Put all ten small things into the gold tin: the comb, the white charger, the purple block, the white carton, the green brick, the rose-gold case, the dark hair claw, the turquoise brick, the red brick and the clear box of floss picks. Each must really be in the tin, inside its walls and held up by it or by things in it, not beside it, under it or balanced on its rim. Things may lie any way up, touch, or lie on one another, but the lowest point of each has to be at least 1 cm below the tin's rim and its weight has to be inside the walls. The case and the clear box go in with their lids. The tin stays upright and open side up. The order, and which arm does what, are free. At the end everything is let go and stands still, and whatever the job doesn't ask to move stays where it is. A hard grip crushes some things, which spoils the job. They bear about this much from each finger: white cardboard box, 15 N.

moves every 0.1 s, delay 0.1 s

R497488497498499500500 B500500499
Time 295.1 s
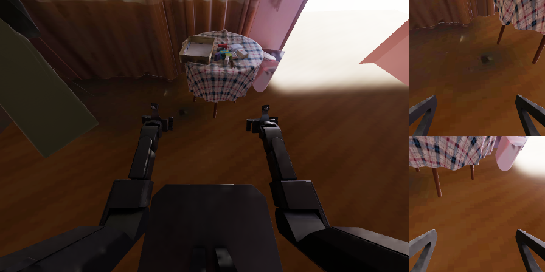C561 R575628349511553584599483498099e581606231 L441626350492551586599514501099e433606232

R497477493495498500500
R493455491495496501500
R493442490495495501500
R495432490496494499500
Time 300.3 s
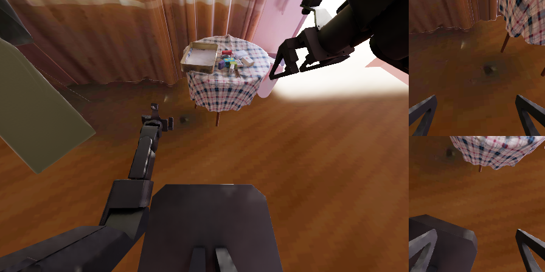C560 R561551327485591540594500534099e635522278 L445630352491551586599514502099e438610233

B520505500
B520505500
B520505500
B520505500
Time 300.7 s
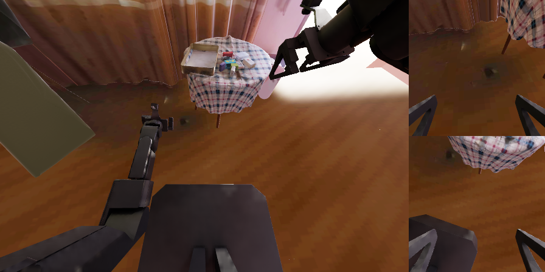C560 R556546328487591540595500531099e629517277 L441625356494551586599514499099e431605238

B520505500
B520505500
B520505500
B520505500
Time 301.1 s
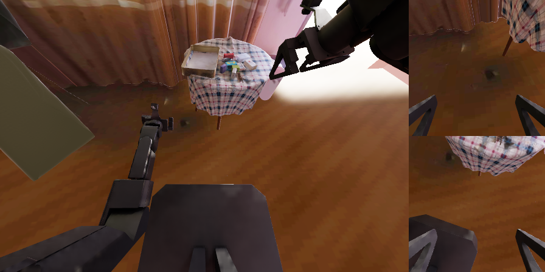C560 R553546329486591540594500534099e627517279 L438625354492551586599514501099e430605236

B520505500
B520505500
B520505500
B520505500
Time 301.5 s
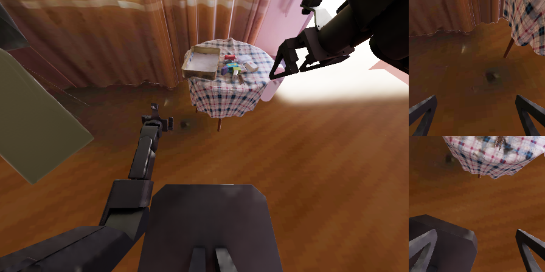C560 R556548329485591540594500534099e630519280 L440627354492551586599514501099e433607236

B520505500
B520505500
B521505500
B521505500
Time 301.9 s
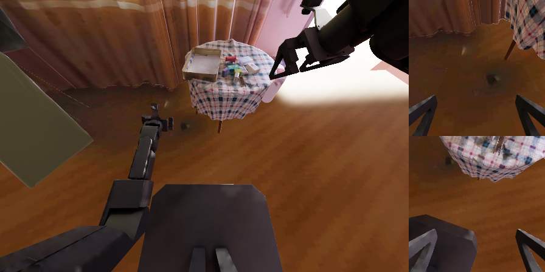C560 R558548331486591540594500534099e632519282 L442628357492551586599514501099e435607238

B521505500
B520505500
B520505500
B520505500
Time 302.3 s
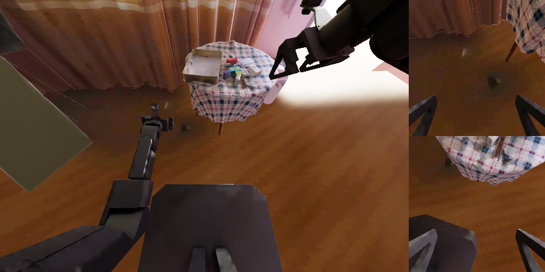C560 R554547328486591540594500534099e628518279 L438626353492551586599514501099e431606235

B520505500
B520505500
B520505500
B520505500
